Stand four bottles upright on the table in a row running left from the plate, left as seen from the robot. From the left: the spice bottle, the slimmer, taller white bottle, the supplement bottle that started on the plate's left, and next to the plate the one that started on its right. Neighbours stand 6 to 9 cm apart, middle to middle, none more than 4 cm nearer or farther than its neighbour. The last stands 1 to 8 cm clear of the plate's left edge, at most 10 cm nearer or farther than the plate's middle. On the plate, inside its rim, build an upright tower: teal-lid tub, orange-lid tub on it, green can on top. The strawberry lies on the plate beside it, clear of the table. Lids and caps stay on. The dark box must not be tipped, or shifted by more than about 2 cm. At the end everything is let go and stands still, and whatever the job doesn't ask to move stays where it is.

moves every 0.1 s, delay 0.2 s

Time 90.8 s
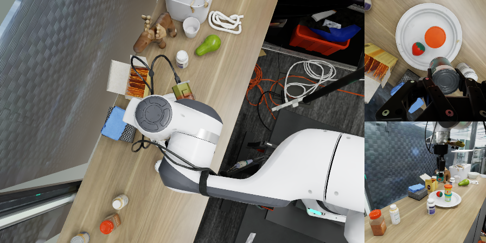C583 R486714275499600503537503407044e594610235

R521506505497498500490
R516507502497498501490
R513507501497497501490
R511506501497497502490
R508504500497498502490
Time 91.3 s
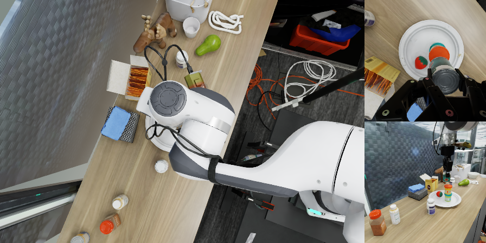C583 R494716281502600503537502407044e597609235

R507504499497498502490
R505505497497498502490
R505507497497498502490
R504506496497498502490
R503504496497498502490
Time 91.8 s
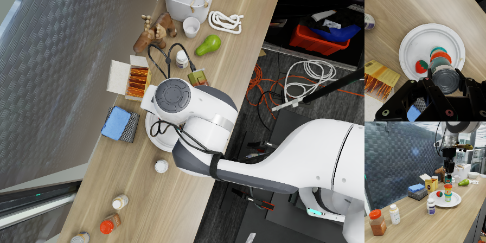C583 R496719283502600502537502407044e597609235

R502502496497498502490
R501501496497498502490
R502500497
R502499497
R501499497
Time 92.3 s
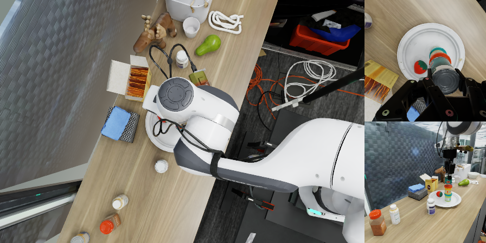C583 R496720283501600501538500408044e597609235

R501498497
R500499498
hold
hold
hold
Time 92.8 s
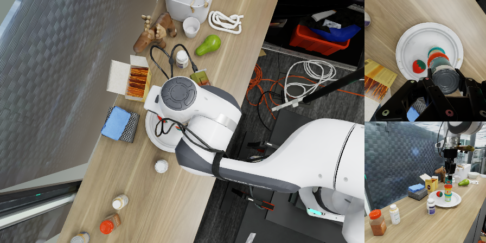C583 R497720282500600500539500408044e598608235

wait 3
R499504500
R499507500
R498510500
R498509500
R498511500
R497512501
R497511501
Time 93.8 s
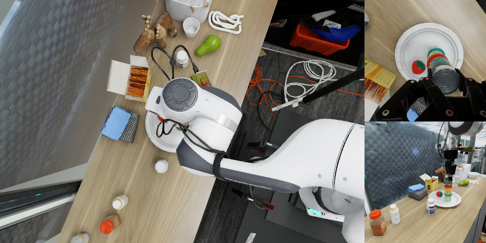C583 R497721282500600500539500408044e598608235

R497509501
R496506502
R496504502
R496503502
R496503502
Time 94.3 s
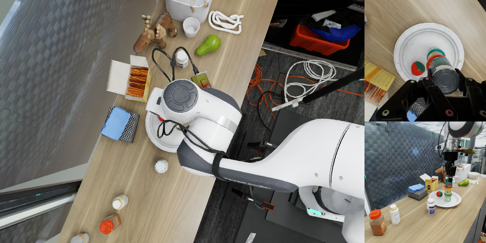C583 R498723281500600500539500408044e597609236

R497503502
R497502502
R497501502
R497500502
R498500501
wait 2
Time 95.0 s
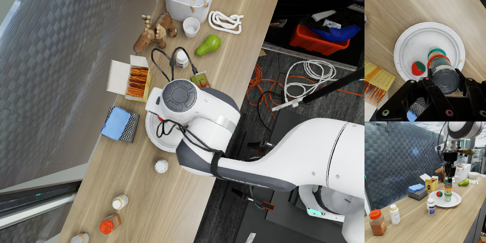C583 R497724282500600500539500408044e597609236

hold
hold
hold
R501500500501500499530
R501500500501500499530
R501500500501500499530
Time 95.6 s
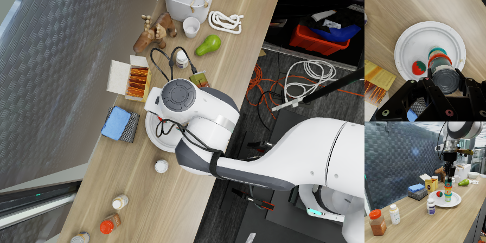C583 R496724282499600500539500408044e596609236

R501499500501500499522
R501496500501500499513
R501493500
R501484500
R503476500
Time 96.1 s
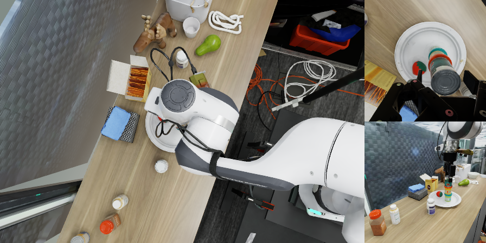C583 R496724282500600500539500408074e596609236

R507465504
R511457507
R515460520
R517466532
R516479542
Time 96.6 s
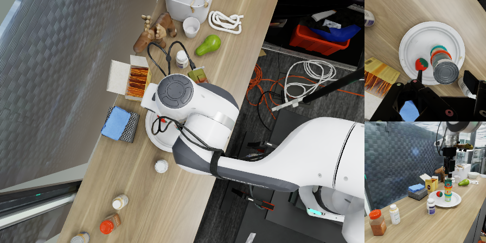C583 R496716284500600501538501408074e598609236

R512489547
R507497548
R502503548498498499500
R499507548498498499500
R497509548498497499500
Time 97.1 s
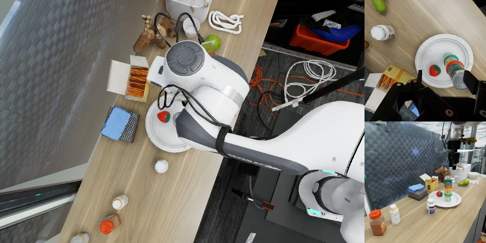C583 R500709299499600502537502407074e599609238

R496509548498497499500
R495510548498497499500
R494511547498498499500
R494513547497498499500
R494516546497498500500
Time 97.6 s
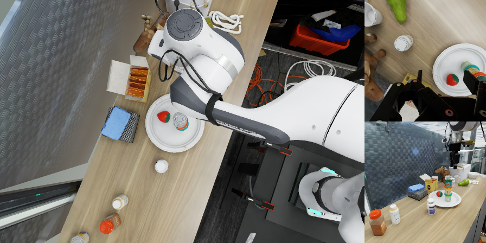C583 R500712317500600503537502407074e592613246

R494517543497498500500
R495513531497498500500
R494513525497497501500
R494511520497497501500
R495510518497498501500
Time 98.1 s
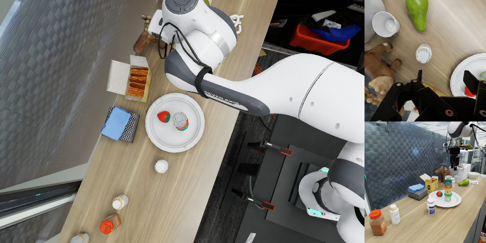C583 R499719334501600503537502407074e586620254

R496508515497498501500
R497508512497498501500
R497508509497498501500
R498507507497498501500
R498506506497498501500
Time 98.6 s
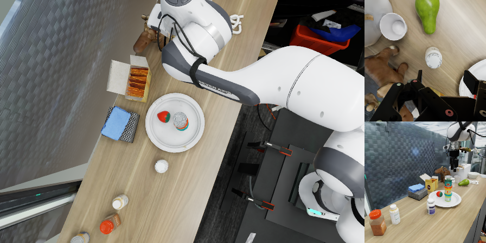C583 R499723340502600503537502407074e582625259

R498505505497498502500
R498505504497498502500
R499506503497498502500
R498504502497498502500
R498502501498498502500
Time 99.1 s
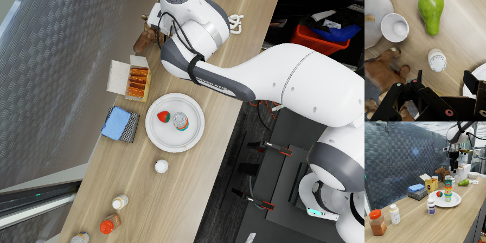C583 R498726342502600502537501407074e581627261

R498500500498498502500
R498498500498498502500
R498498500498498502500
R498498500498498502500
hold
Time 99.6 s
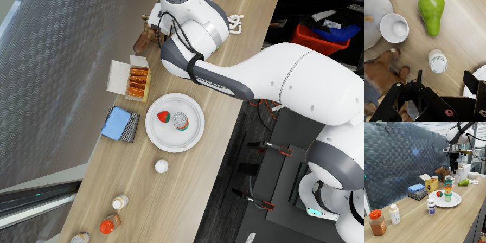C583 R498728343502600502537501407074e581628261

hold
hold
hold
hold
hold
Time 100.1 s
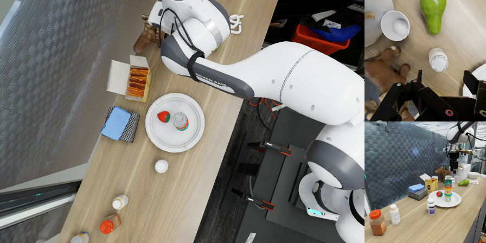C583 R498727343500600500539500408074e581628262

hold
R500505499
R500511499
R500524499
R499535499
R498530500
R497532501
R497529501
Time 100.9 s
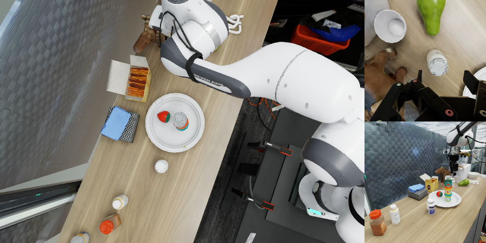C583 R499733342502600499539498408074e579630263

R498527500502500503500
R498522500502500503500
R499519499502500502500
R499515499
R499513499502500502500
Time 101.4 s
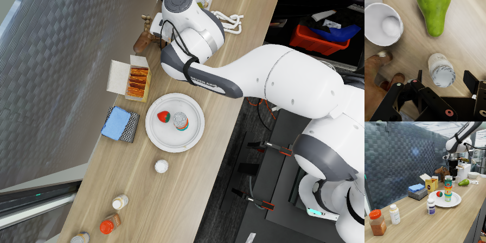C583 R498743343502600498539498408074e577634265

R499512499502500503500
R499512499502500503500
R499512499502500503500
R499512499
R499510498
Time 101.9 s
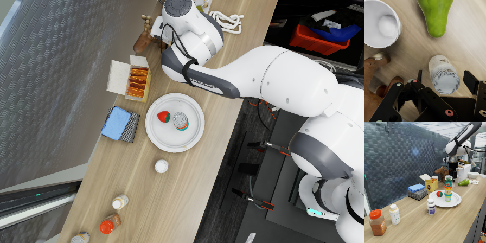C583 R498747343502600499539498408074e576635266

R499507498
R499504498
R499502498
R499501498
R500501497
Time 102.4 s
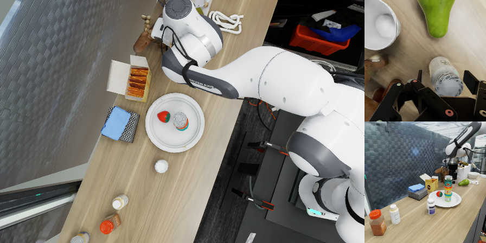C583 R498750343502600499539498408074e575636266

R501499497
R502497497
R503496498
R503495499
R502497499
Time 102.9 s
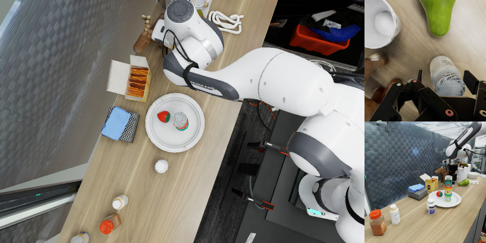C583 R497751343500600500539500408074e575636266

hold
hold
hold
hold
R499501501
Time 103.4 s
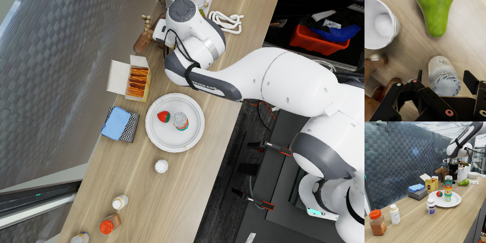C583 R498750342500600500539500408074e576635266

R499501502
R499501502
R499501502
R499501502
R499501502
R499501502500500499460
R499501502500500499460
R499501502500500499460
R499501502500500499460
R499501502500500499460
R499501501500500499460
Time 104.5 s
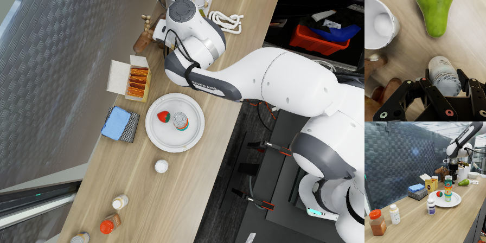C583 R498750342500600500539500408051e576635266

R499495500500500499460
R500490498500500499460
R499481491
R498473484
R495467471
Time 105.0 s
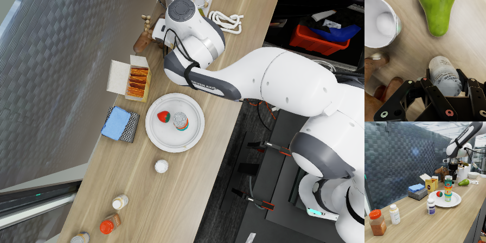C583 R497750343499600500539501408050e576635265

R494463461
R494465453
R497469448
R498474446
R499477446
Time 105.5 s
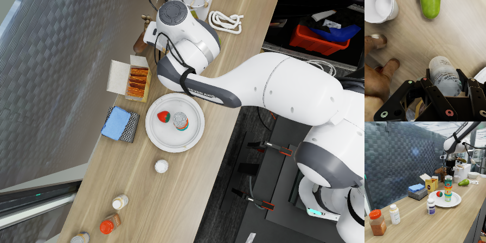C583 R491741335499600500540501408050e576631261

R498479448500502498490
R496480449
R494481451500502498490
R492482452500502498490
R491484453500502498490
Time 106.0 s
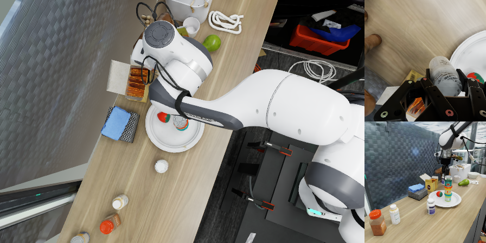C583 R484735318498600500541500409050e577626254

R490485453501502498490
R491487453501502498490
R491488452501502498490
R493490452501502497490
R495492452501502497490
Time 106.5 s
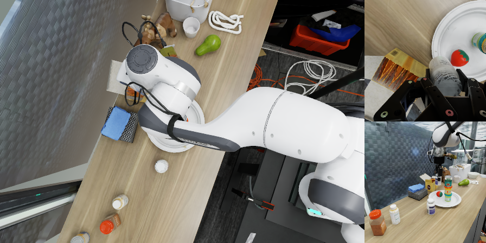C583 R475731302498600499541500409050e576625249

R497494452501503498490
R498496452501503498490
R500498451501502498490
R501500451501502498490
R501502452
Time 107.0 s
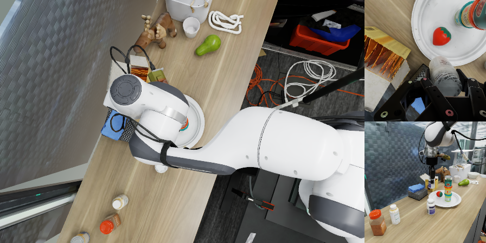C583 R467731284499600499540499408050e574624244

R500504453502502499490
R498507455502502499490
R496510456502502500490
R493515459502502501490
R491518464502502501490
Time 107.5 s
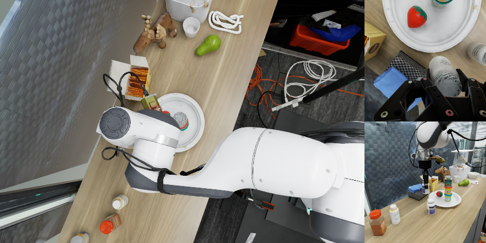C583 R464733266501600498540498409050e572624240

R493516473502502501490
R494516480502502501490
R494514485502502501490
R494513488502502501490
R494511489502502501490
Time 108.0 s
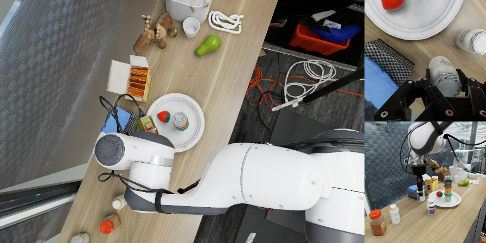C583 R461739254502600498540498409050e569626237

R494508491502502502490
R494507493502502502490
R495507495502502502490
R496507496502502501490
R496508496
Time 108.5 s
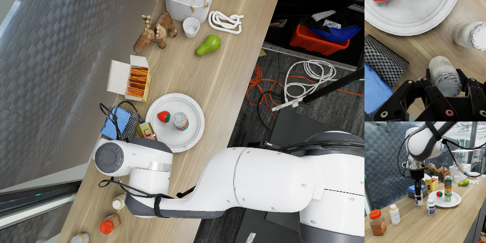C583 R459744250502600498540498408050e567628236

R496508497
R495505497
R496502498502502502490
R496500499502502502490
R497498499
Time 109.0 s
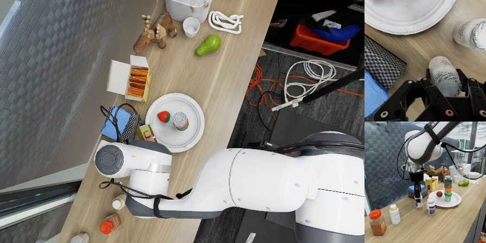C583 R459747249502600499540498408050e565630236

R498498499
R498498499
R499499499
hold
hold
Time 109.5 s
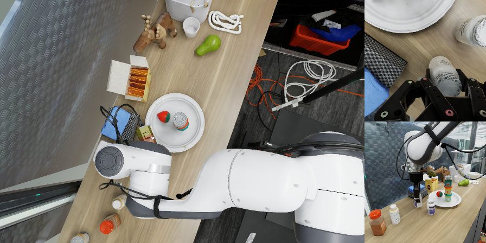C583 R458747249501600500539499408050e565630236

R502500500
R503500501
R503500500
R503500500
R503503500
R503505501
R502507501
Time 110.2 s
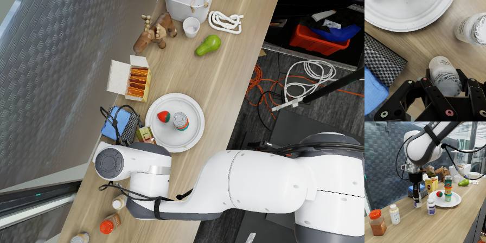C583 R458747249500600500538500408050e565630235

R501506501
R500508501
R500509502
R499508502
R499507502
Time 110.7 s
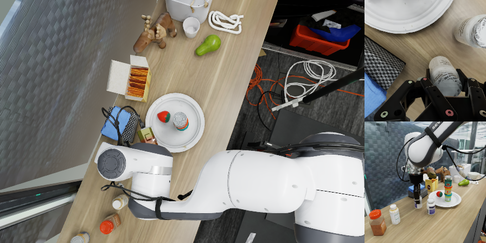C583 R458748248500600500539500408050e565630235

R498504502
R498503502
R498502502
R498502502
R498502502
R498502501
R498501501
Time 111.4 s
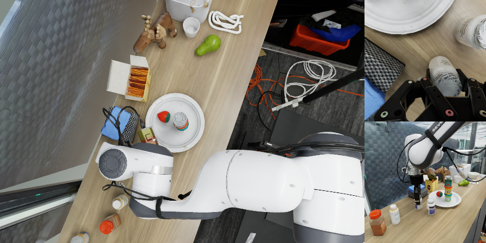C583 R459750249500600500538500408050e564630235

hold
hold
hold
hold
hold
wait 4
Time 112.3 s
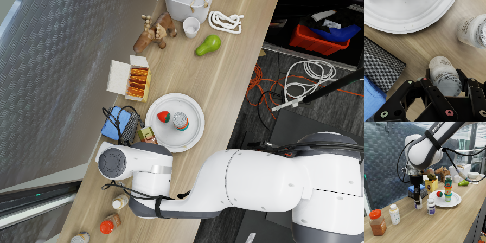C583 R458750249500600500538500408050e564631236

hold
R501500499500499500525
R501500499500499500525
R501500499500499500525
R501500499499499500517
R501493499499500500509
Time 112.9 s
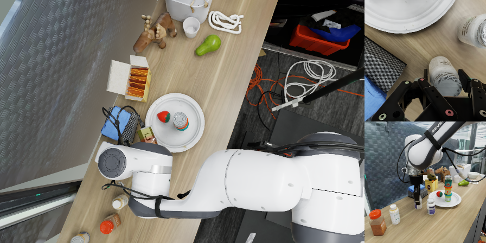C583 R458750249500600501538500408061e564631236

R501487499
R502476500
R504466501
R513456503
R522450504
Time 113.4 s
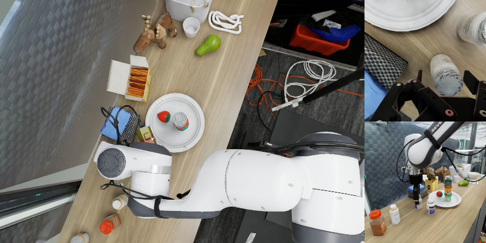C583 R457749249499600501538501408074e565630236

R534452500
R545457494498499498500
R553470486498499497500
R556480482497499497500
R553487481497499498500
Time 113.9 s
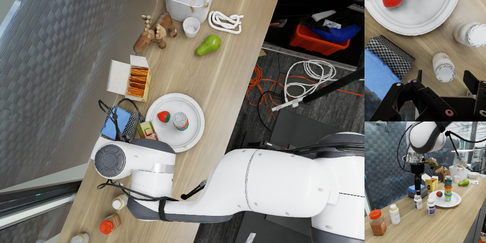C583 R460734252498600502538503408074e571624235

R546495483497500498500
R539499486
R531502488
R525503489497501501500
R521502490497501502500
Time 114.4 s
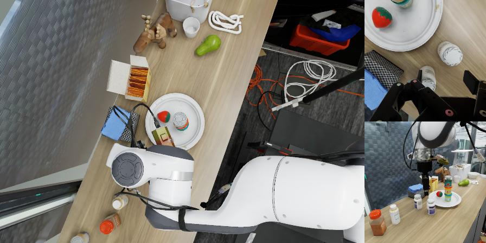C583 R473732247502600502539502408074e580617232

R517502491497501502500
R515502492497501502500
R513503493497501502500
R512503493498501502500
R511500494
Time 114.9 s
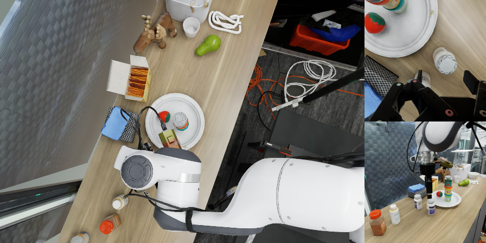C583 R477735246502600502540501408074e582615232

R510498494
R509496495
R508495495
R508495495
R508495495
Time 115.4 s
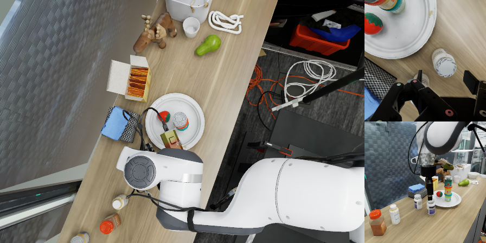C583 R478736246501600502540501408074e582615232

R506496497
R504498498
hold
hold
R498502500
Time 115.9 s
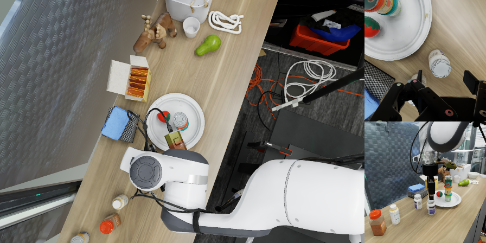C583 R480735244500600501539501408074e585614231

R498501500
R497501500
R498501500
R498501500
R498501501
R498501501
R498501501
R497506500
R497512500
R497521500
R498527500
R499529501
R500523501
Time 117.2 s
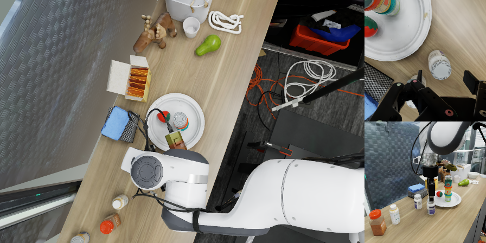C583 R480738244500600500539500408074e584614231

R500519502
R501515502
R501513503
R501512503
R502512503
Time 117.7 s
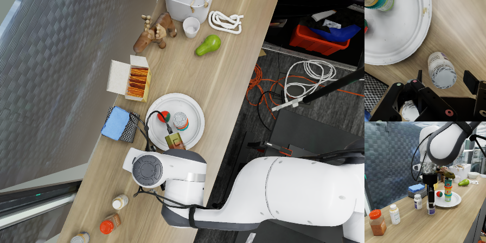C583 R479746244500600499539499408074e579617233

R502512503
R502512504
R502509504
R502506504
R502504504
